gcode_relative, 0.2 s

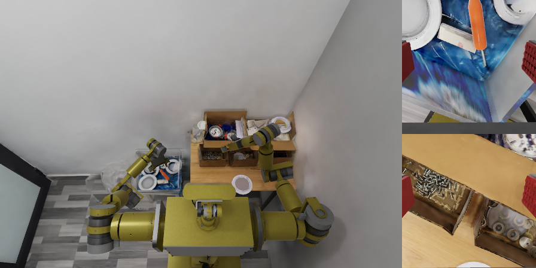R 470 -139 183, 43 23 -87, 44 -90 -2, 81. L 496 310 -175, 0 0 -100, 51 -86 0, 83. Camera -183 30 1258, 56 -1 -83, 0 -100 0

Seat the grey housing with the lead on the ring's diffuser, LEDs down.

T1 G91 G1 X48.2 Y26.6 Z15.5 A3.3 B-2.4 C4.5 S83.0
